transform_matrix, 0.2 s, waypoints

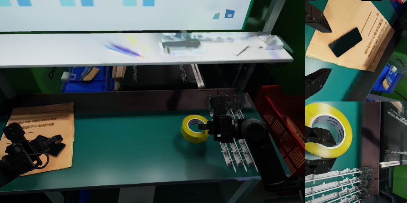R 595 -283 119, 63 4 -77, 7 -100 1, 35. L 482 421 119, 58 11 -81, 50 -83 24, 96. Camera -16 10 911, 70 -4 -72, -2 -100 3
right matrix: 0.771 0.068 0.634 0.595 0.059 -0.998 0.035 -0.283 0.635 0.010 -0.773 0.119; gripper: 0.035
left matrix: 0.649 0.498 0.575 0.482 0.545 -0.832 0.106 0.421 0.532 0.244 -0.811 0.119; gripper: 0.096

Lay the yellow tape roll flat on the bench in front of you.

right matrix: 0.762 0.127 0.635 0.596 0.097 -0.992 0.082 -0.254 0.640 0.000 -0.768 0.122; gripper: 0.000
left matrix: 0.647 0.538 0.541 0.488 0.575 -0.810 0.117 0.427 0.501 0.236 -0.833 0.115
